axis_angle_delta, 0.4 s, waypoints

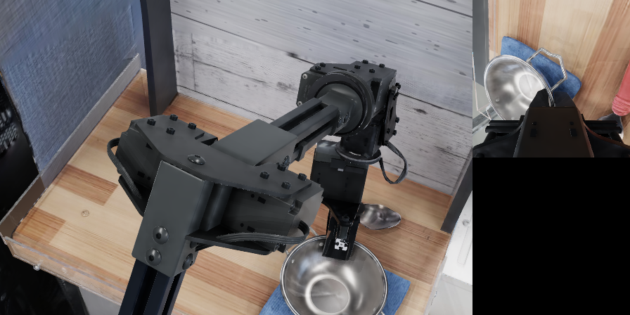R 345 -51 33, -44 -11 -89, 86 23 -45, 6. Camera 0 -115 626, 53 26 -81, 44 -90 0

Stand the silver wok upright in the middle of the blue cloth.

position: 0.0 0.0 0.3; rotation: 0.39 0.62 0.68 0.2; gripper: 5.0
